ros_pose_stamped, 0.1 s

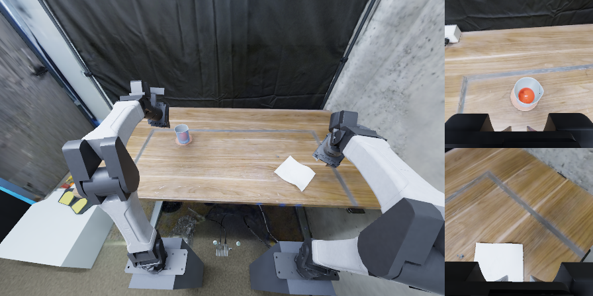R 320 -367 155, 46 -45 -77, -70 -71 -1, 33. L 492 308 185, 72 -9 -69, -11 -99 1, 24. Camera -57 23 636, 68 2 -73, 3 -100 0
right_pose: {position: {x: 0.3202, y: -0.3668, z: 0.1552}, orientation: {x: 0.869, y: -0.358, z: 0.318, w: 0.126}}
right_gripper: {position: 0.0330}
left_pose: {position: {x: 0.4924, y: 0.3079, z: 0.1846}, orientation: {x: 0.919, y: -0.047, z: 0.391, w: 0.027}}
left_gripper: {position: 0.0238}

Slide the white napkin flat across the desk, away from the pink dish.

finished: true
